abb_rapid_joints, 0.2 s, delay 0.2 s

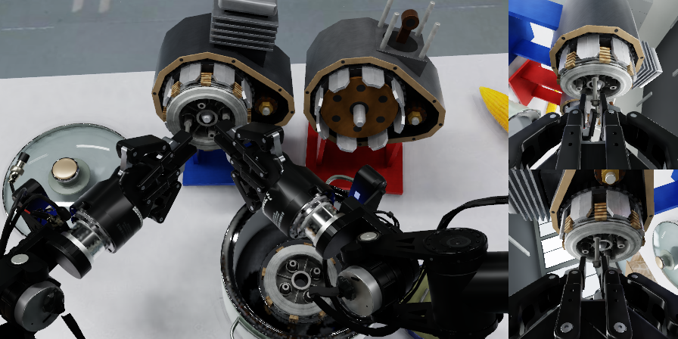R joints 78 -4 -12 82 34 -24 36, 481 114 258, 74 65 -16, -30 12 -95, 20. L joints -44 50 -14 -95 0 -2 -21, 473 169 241, 81 -57 -16, 29 15 94, 20. Camera 96 67 902, 46 1 -89, 3 -100 0
T_ROB_R: MoveAbsJ [77.5,-4.1,-11.9,82.4,33.6,-24.2,35.5], vmax, fine, tool0;
T_ROB_R: g_MoveTo 19.8;
T_ROB_L: MoveAbsJ [-43.9,49.6,-13.8,-95.3,0.1,-2.1,-21.2], vmax, fine, tool0;
T_ROB_L: g_MoveTo 19.6;

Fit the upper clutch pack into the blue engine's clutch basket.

T_ROB_R: MoveAbsJ [60.9,1.1,-1.5,76.3,26.3,-19.9,44.1], vmax, fine, tool0;
T_ROB_R: g_MoveTo 20.2;
T_ROB_L: MoveAbsJ [-52.6,53.6,-12.1,-97.9,5.1,0.4,-7.7], vmax, fine, tool0;
T_ROB_L: g_MoveTo 19.5;
